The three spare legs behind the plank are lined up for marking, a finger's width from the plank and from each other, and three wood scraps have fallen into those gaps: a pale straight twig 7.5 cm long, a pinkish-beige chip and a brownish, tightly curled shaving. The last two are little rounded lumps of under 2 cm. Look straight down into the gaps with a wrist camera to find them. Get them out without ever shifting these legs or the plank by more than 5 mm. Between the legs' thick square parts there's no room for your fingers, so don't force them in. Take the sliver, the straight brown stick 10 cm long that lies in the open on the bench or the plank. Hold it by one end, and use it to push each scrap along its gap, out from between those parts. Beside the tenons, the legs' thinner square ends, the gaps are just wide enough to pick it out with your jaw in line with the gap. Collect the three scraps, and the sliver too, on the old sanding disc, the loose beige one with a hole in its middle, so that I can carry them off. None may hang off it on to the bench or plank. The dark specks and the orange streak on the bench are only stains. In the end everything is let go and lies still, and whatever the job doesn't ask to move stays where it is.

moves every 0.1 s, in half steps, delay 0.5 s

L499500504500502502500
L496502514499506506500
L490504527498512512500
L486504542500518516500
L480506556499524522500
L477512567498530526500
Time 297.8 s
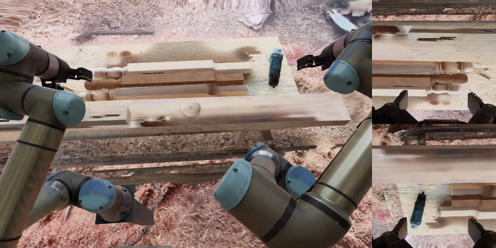C561 R609648395497589546400498497088 L397649385500589546400501497088

L469516577496534530500
L464522582494538531500
L460526585491540533500
L456532587491542535500
L454536586491542535500
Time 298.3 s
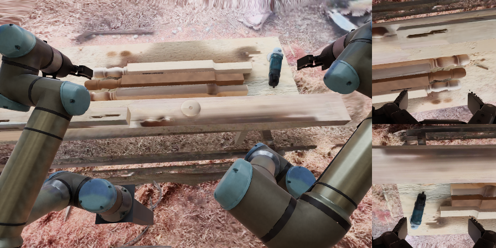C561 R609648395497589546400498497088 L395650393495589546401490510088

L450540584489540533500
L449542578488538531500
L450542572488536529500
L453542564488534527500
L458538555489530523500
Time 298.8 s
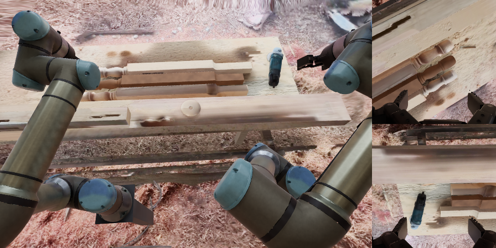C561 R609648395497589546400498497088 L386657411486589543415467540088

L463532545489524519500
L471524532492518515500
L481516522497510510500
L490506511499504504500
L497500506
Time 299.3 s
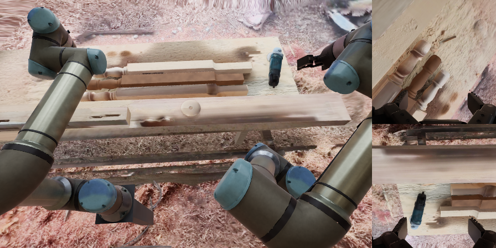C561 R609648395497589546400498497088 L375666427478589540439455566088

hold
hold
hold
L497504504498502502500
L491514509497506506500
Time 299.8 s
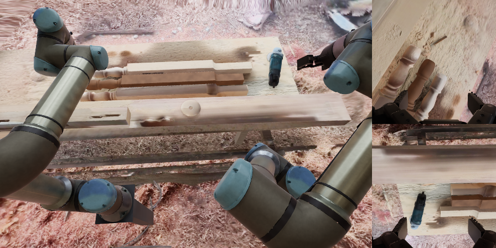C561 R609648395497589546400498497088 L370671433474589538451454574088

L479530519493514509500
L468546530492520513500
L458564539487526518500
L450574544485530522500
L439590544481534524500
L433600543478538525500
L428608541478540525500
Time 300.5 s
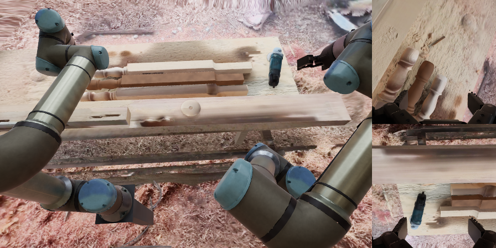C561 R609648395497589546400498497088 L368674435473589537457454578088

L424614536476542527500
L421618528474542525500
L424618522472540524500
L425616514473538522500
L430612509473536520500
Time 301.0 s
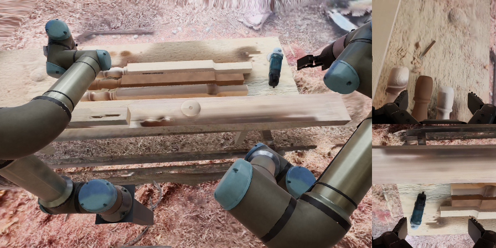C561 R609648395497589546400498497088 L355693444467588533486461591088

L435604501475534519500
L444590496480530515500
L452574493482524512500
L465558491487518508500
L478536495491510507500
